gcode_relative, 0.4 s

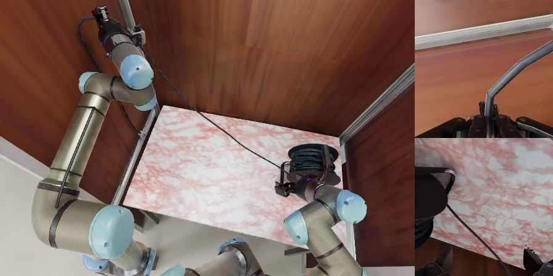R 396 -336 339, 47 30 -83, -53 85 0, 87. L 640 383 749, 70 72 0, -13 12 -98, 7. Camera 40 -106 1181, 49 11 -87, 22 -98 0

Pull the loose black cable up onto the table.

T1 G91 G1 X0.0 Y0.0 Z0.0 A0.0 B0.0 C0.0 S86.3
T2 G91 G1 X-6.3 Y-29.2 Z49.7 A0.6 B-4.8 C-3.8 S0.0
